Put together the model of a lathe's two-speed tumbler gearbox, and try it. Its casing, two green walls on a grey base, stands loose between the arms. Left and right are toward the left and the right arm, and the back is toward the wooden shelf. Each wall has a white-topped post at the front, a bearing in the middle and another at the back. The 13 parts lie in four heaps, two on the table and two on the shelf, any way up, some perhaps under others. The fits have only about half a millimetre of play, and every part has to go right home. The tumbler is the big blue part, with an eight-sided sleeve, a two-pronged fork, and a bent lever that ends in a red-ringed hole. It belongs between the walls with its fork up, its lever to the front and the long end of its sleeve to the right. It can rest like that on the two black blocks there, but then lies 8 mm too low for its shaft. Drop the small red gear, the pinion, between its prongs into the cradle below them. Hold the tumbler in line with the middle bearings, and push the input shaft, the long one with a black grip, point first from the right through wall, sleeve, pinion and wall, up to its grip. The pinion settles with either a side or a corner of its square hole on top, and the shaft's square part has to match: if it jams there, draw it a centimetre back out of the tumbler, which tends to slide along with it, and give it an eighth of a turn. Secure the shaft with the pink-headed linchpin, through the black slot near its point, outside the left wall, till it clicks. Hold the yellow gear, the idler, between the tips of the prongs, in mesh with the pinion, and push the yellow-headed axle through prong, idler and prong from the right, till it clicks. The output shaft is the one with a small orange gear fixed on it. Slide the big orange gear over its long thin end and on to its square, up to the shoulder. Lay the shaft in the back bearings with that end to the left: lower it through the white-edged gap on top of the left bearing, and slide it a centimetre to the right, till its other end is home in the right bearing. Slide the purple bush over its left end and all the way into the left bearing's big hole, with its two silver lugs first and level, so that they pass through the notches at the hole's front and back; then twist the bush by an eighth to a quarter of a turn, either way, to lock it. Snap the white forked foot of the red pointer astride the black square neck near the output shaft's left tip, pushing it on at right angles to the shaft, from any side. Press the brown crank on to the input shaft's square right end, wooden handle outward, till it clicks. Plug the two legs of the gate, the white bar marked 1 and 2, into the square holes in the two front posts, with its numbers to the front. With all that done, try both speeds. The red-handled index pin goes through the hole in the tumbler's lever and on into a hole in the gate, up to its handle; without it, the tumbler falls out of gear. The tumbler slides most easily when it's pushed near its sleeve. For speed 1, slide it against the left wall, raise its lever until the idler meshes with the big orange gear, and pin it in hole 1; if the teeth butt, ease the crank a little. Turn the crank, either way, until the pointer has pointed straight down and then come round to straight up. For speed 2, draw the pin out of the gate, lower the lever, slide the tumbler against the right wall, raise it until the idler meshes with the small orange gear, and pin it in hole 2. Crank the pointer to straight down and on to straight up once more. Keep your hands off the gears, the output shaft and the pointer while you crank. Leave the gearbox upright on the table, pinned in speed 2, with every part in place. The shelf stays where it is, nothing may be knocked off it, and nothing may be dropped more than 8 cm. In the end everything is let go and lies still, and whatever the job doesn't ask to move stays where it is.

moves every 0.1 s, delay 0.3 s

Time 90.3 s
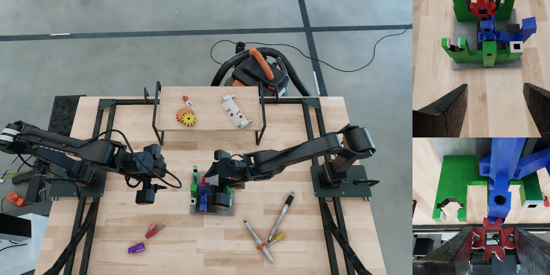C564 R496727315430571502496499400036 L465717314558582499496502400049

R500504500
R500505499
R500506499
R500505500
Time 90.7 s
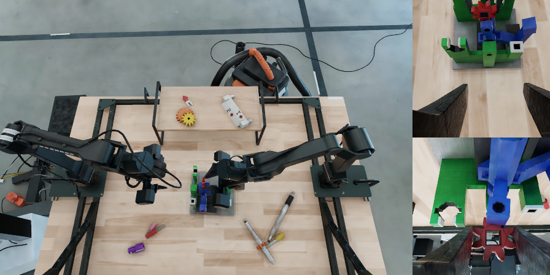C564 R496728314430571502496499400036 L465717314558582499496502400049

R500505500
R500505499
R500505499
R501505500
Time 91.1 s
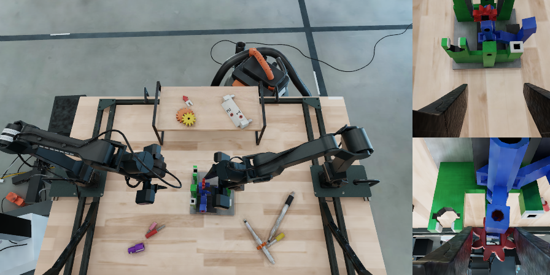C564 R496730314430571501496499400036 L465717314558582499496502400049

R500505500
R500505499
R500505499
R500503499
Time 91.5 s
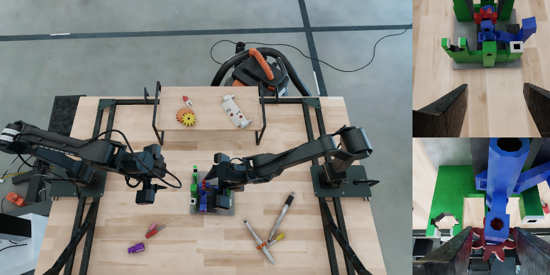C564 R496732314430571501496499400036 L465717314558582499496502400049

R500505499
R500505500
R500505499
R500504500
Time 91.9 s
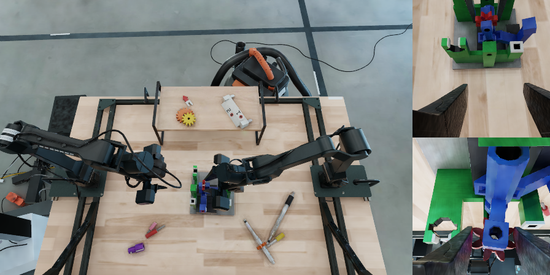C564 R495733313430571501496499400036 L465717314558582499496502400049

R500505500
R500505500
R500505499
R500504500
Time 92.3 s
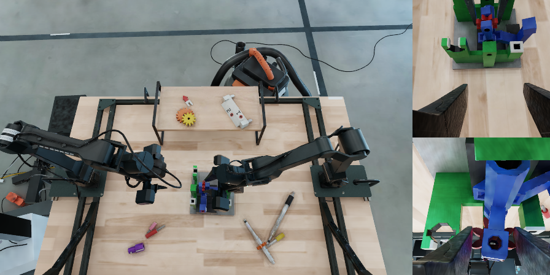C564 R495735313430571501496499400036 L465717314558582499496502400049

R500505500
R500505499
R500505500
R500504500
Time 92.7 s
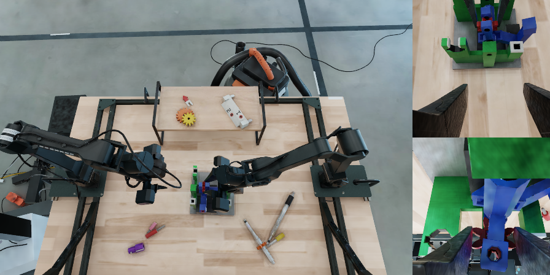C564 R495737313430571501496499400036 L465717314558582499496502400049

R500504500
R500505500
R500505499
R500504499
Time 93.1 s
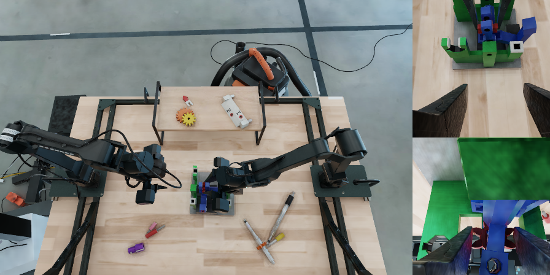C564 R495739313430571501496499400036 L465717314558582499496502400049

R501503500
hold
hold
hold
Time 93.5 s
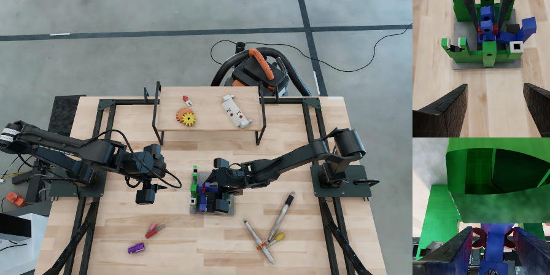C564 R495740312430571501496499400036 L465717314558582499496502400049

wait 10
R499499500500500500514
R499499500500500500513
R500500500500500500510
hold
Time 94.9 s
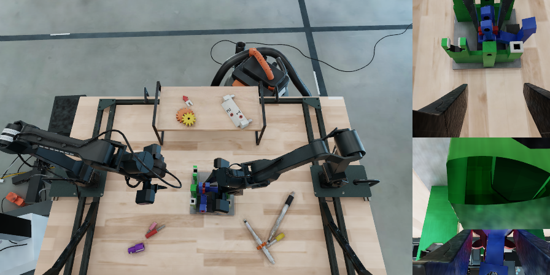C564 R495740312430571501496499400037 L465717314558582499496502400049

hold
hold
hold
hold
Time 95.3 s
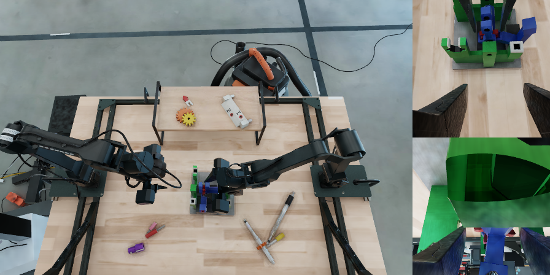C564 R495740312430572501496499400047 L465717314558582499496502400049

R506494499 L513507500498500505485
R513488499 L527512500497500509485
R515488500 L529512500497501509491
R521485498497500498500 L528511499497501508500
R527482495494500497500 L529512499497501507500
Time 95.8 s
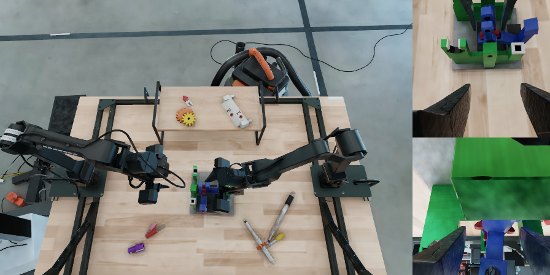C564 R497739312430571501496498400047 L469718314555584498497500400040

R530480494492500496500 L529513500497501507500
R532484493492501495532 L529512500497501507500
R534486492491501495532 L529511500497501507500
R535488491491501495522 L528512500498501508500
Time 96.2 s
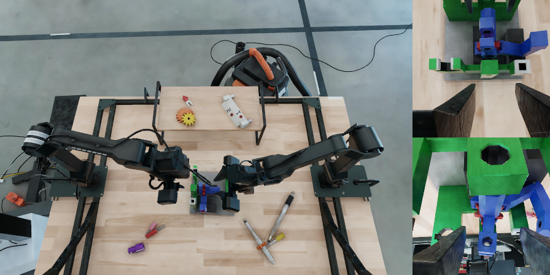C564 R505732311432573498496494400047 L480724314545589494496496400035

R524492494494501496500 L518508500499500505500
R524494494494501496500 L518508500498500505500
R531495493493501495500 L524510500497501507500
R537494491492501494500 L528512500497501509500
